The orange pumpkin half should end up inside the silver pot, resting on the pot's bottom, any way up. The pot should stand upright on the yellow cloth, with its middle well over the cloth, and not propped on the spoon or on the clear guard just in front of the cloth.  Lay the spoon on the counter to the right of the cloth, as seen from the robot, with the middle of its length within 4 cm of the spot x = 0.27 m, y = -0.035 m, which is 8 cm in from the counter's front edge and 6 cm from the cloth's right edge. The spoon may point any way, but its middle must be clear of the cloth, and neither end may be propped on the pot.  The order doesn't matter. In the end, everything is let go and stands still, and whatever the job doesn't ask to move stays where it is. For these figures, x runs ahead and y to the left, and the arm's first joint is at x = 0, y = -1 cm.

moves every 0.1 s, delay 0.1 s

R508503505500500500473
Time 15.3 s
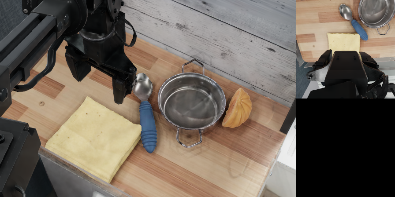C558 R484627334498600493417503555056

R517506510501498499473
R530510517502496499486
R539514523503496499500
R540521522502497499500
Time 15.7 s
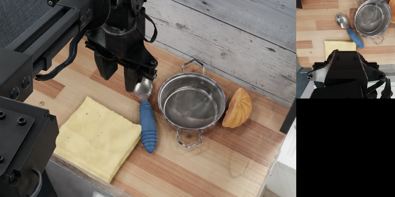C558 R495629340499600496415502552030

R536526520502497499500
R523529513502497499500
R513530507
R504523503
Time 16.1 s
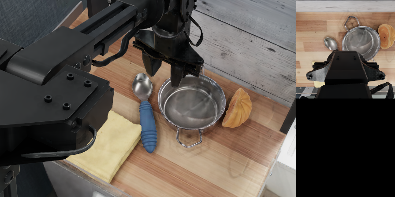C558 R506639345501600499414501551030

R500518500
R499510500
R499506500
R499503499
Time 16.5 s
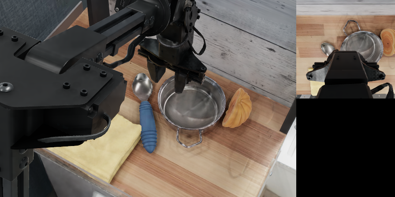C558 R506643346501600499414501551030

R499503499
R498503500
R498503500
R499503499
R499502499
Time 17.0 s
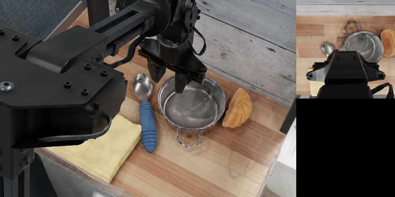C558 R507643346501600500414501550030

hold
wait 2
R496504500500498501500
R493508499
R492511500500498500500
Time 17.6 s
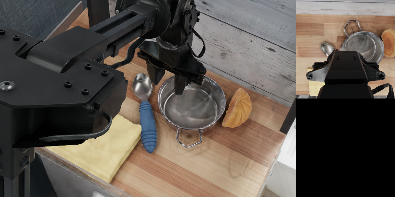C558 R506645346501600500413501549030

R492512501
R495510500
R497508500
R498504501
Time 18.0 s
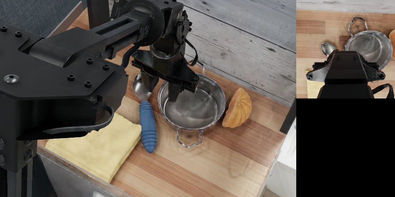C558 R504649346501600500412501547030

R498503501
R499501501500500500470
R499500501500500500470
R499500501500500500485
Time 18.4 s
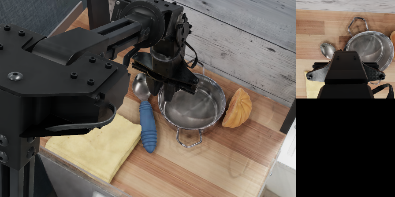C558 R504649346501600500412501547007

R498500500499500500494
R499500500500500500494
R500500500500500500494
R499487500
R500475500
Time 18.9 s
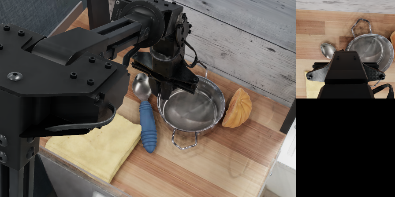C558 R504649346500600499412501547007

R487460495500493500494
R476449492502486499494
R456462485504480499494
R441482478503477499494
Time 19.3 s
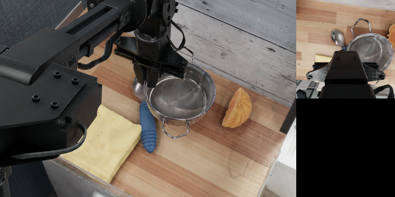C558 R494635342500600498406501534007

R438495474501476500494
R441499478502477500494
R456509483502483500494
R468519489502487500494
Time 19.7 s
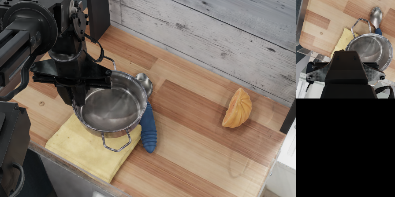C558 R470637334501600498400501504007

R484520494501493500494
R496517498
R500509500
R500503499
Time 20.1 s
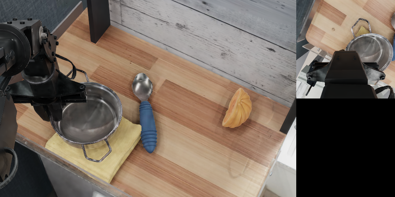C558 R467643332501600499400501498007

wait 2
R500498501
hold
R500504501
R500510501
R501511500
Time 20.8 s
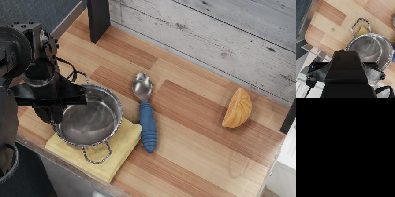C558 R467645333501600501400501498007

R500510500
R500507500
R500504500
R500502500500500500518
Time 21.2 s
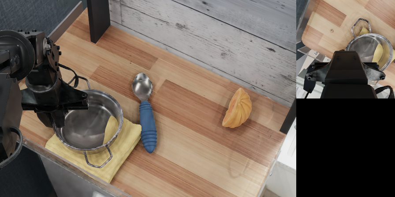C558 R467647333501600501400501498007

R501502500500500500518
R500501499499500500513
hold
hold
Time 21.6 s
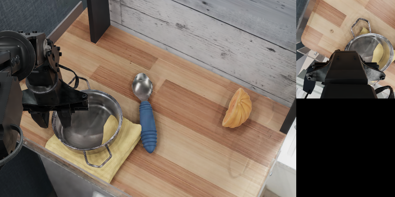C558 R467648333501600501400501498023

hold
R500488500
R500477499
R513464505501499500512
R526453511503497500512
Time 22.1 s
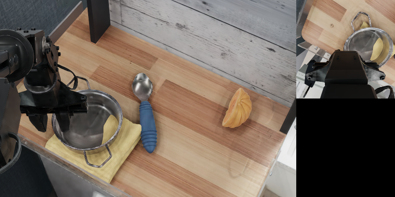C558 R467642331501600495400501496029

R548466518504498500507
R564484520503499500500
R564502517501500500500
R558517514500500500500
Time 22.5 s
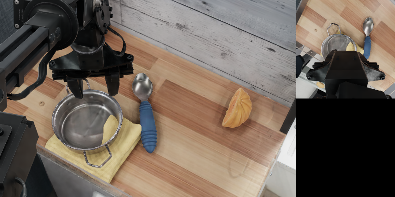C558 R488633337501600500401501490035

R537527509
R521531506500501500500
R509526502
R503519500
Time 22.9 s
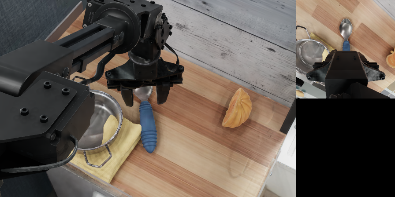C558 R498644339501600499401501489035

R502508501
R501503499
hold
hold
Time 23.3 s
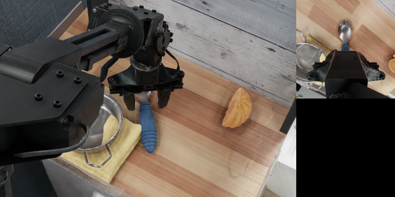C558 R498646340501600499401501489035

hold
R502500500
R502500500
hold
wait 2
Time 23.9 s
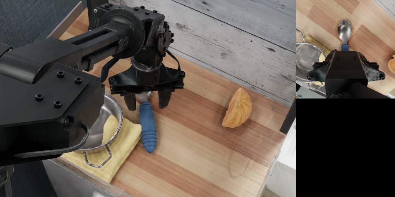C558 R498646340501600499401501489035

hold
R500504499
R500507500
R500511498500501500500
R500514498
R499511499
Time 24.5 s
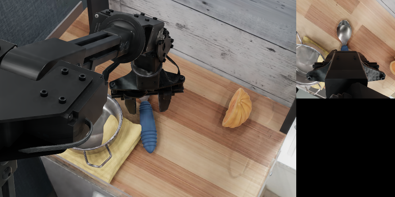C558 R499650340502600501401502490035

R499508500
R499505500
R500504499
R500503499499501500464
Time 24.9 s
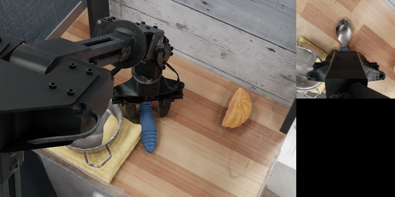C558 R499652340502600500401502490035

R499501500500500500464
R499500500500500500479
R499500500500500500481
R500500500500500500481
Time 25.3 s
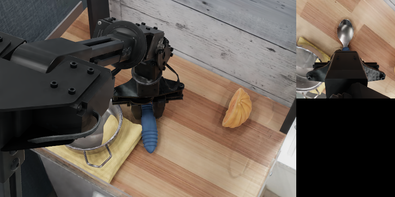C558 R499653339501600500401501490020

R500500500500500500481
R500488499
R501476498
R511476479
R523476464
R526489458
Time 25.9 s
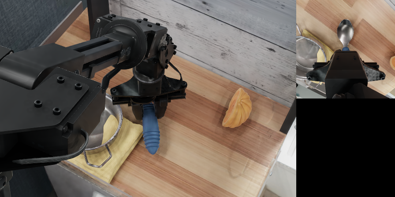C558 R502646332501600499401501488020

R523500464
R513508477
R507511489
R503506497
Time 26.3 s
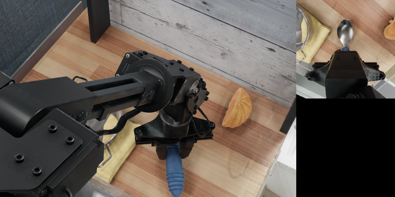C558 R507648321501600500400501490020

R501502499
hold
hold
R501504500500499500490
R502508501
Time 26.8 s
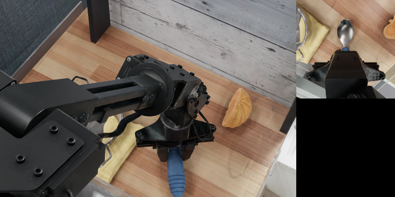C558 R508649321502600500401502490020

R501511499
R500510499
R500506499
R500503500
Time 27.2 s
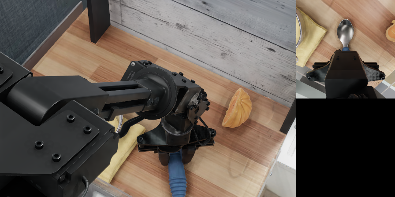C558 R508652321502600500401502490020

R500502499500499500515
R500501500500499500515
R500500500500500501512
hold
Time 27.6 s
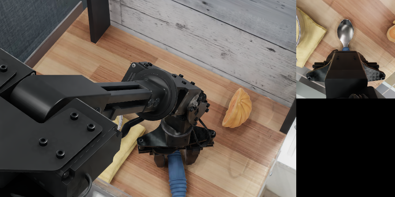C558 R508653321501600500401501489033

hold
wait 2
R500486500499502500500
R500473501499503500500
R512458508500512499522
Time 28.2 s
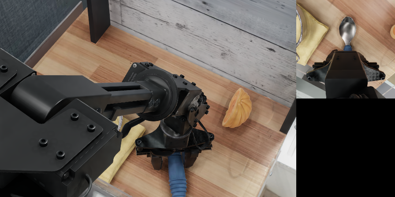C558 R506650319498600496400497491033

R524444520502521497522
R540461531503526497511
R551483537502526497500
R547502531499521498500
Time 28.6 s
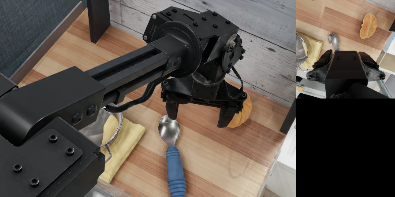C558 R520633331499600503404499527055

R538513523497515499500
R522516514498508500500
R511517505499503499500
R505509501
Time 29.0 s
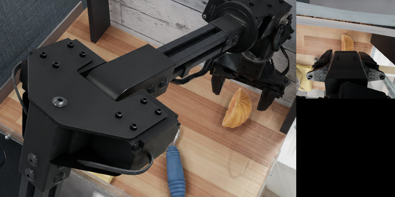C558 R530639337498600500408498540055

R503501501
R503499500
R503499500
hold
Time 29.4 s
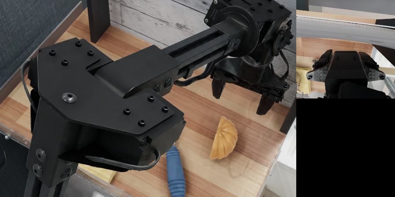C558 R530640337499600500409499541055

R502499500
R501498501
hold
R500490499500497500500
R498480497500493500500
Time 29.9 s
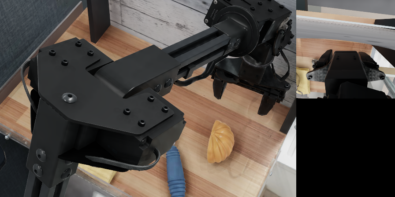C558 R531640337499600500409500540055

R490483482500486500500
R483487468500482500500
R483499466499486501500
R487510473500490501500
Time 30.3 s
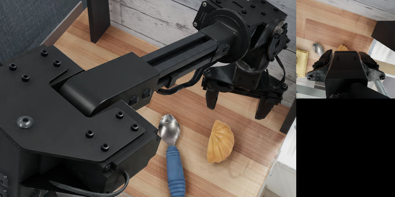C558 R526635328500600499402500520055

R491514485500494501500
R494514493
R496508498
R496505498
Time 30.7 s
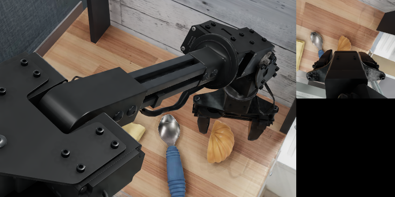C558 R525639325501600500401501515055

R497502499
R497502498
R497502499
R497502499
R498501499
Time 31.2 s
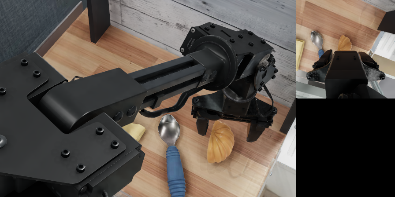C558 R524639324501600499401501515055

hold
hold
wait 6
R500506500
R500512499
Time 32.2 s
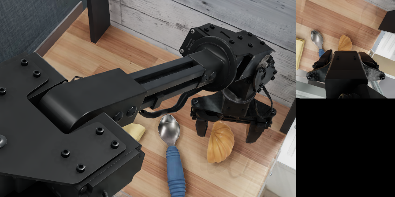C558 R524640324501600500401501514055

R500517499500501500500
R499522500
R499519500
R499514499
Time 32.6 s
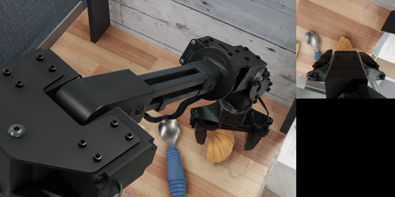C558 R524647324501600499401502514055

R499508500500501500460
R499505500500502500460
R500504500500501501460
R499502501500501501474
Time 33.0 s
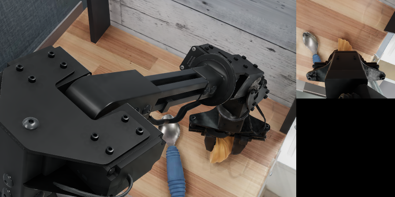C558 R524649324502600499401502514025

R499501501500501500475
R500501501500501500475
hold
R499502500
hold
R500490501
R500480500
R492464502
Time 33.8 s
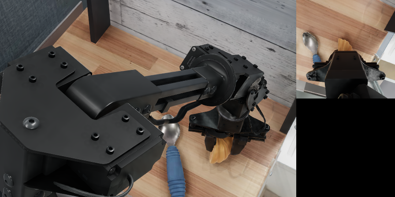C558 R523648323499600497401500515025

R486451504
R468459510502498498490
R448475513502497498490
R437488512501495499490
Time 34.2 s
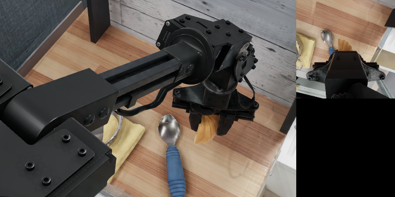C558 R512634327500600499402500518025

R434494510500495499490
R440497509501495499490
R445498509501495499490
R456501508501496499490
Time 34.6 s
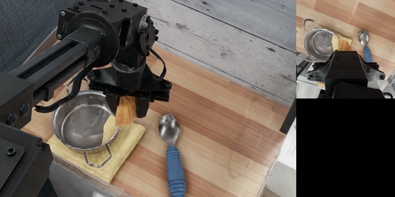C558 R488634331499600497402499517025

R464504506501496500490
R479507503
R489510501
R496506500
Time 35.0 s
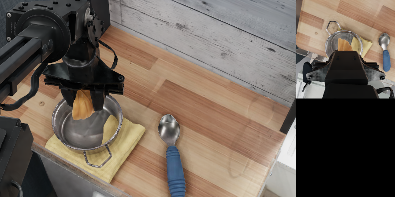C558 R478636333500600500401500514025

R499502500
hold
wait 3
R500505500
R499512500501499499490
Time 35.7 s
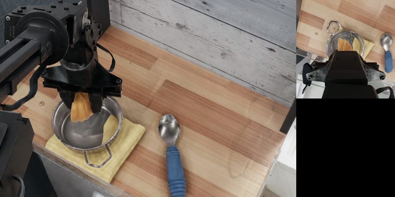C558 R478637334500600501401500514025

R499518499
R499521498
R499518498
R499514498
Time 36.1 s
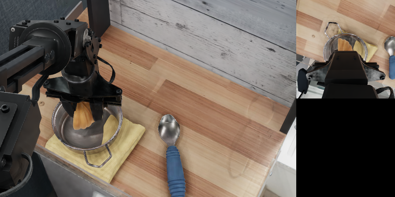C558 R478645334500600501401500514025

R499508499
R499505499
R500502499499500500520
R499501499499499500520
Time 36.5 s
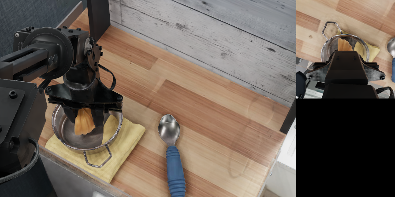C558 R478647334500600501401500514028

R499501499500499500515
hold
hold
hold
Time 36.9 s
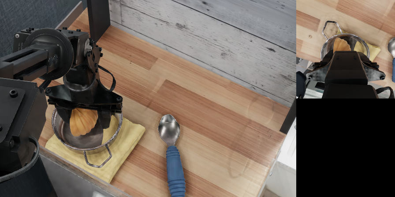C558 R478647333500600500401500513043

hold
R500490500
R500481500
R500467501
R499457502
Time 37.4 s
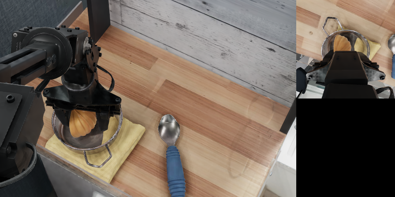C558 R477643331499600496401500513043

R499458503503500499512
R499464500502500499512
R500473499502500499507
R500480500
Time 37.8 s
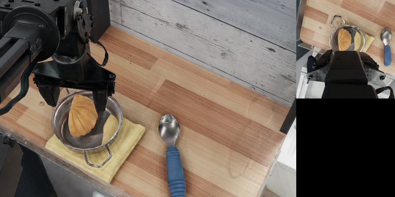C558 R476629331499600498401499513055

R500488501
R501493502
R502496502
R502496501
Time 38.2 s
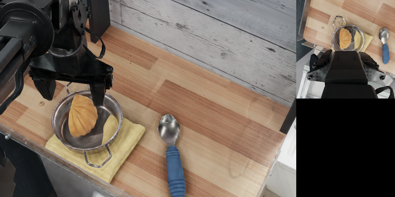C558 R476627331499600498401499513055

R502496501
R502496501
R501497501
hold
hold
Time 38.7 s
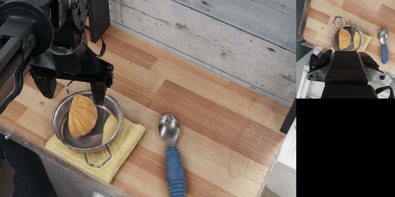C558 R476627331500600499401500513055

hold
hold
hold
hold
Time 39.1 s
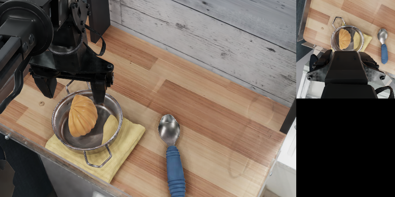C558 R476627331500600499401500513055

hold
hold
hold
hold
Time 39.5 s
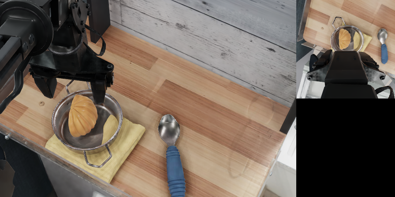C558 R476627331500600499401500513055

hold
hold
hold
hold
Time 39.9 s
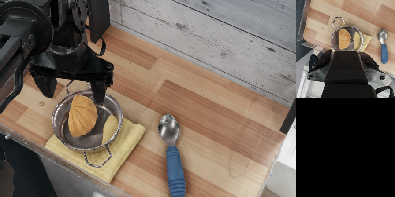C558 R476627331500600499401500513055

done
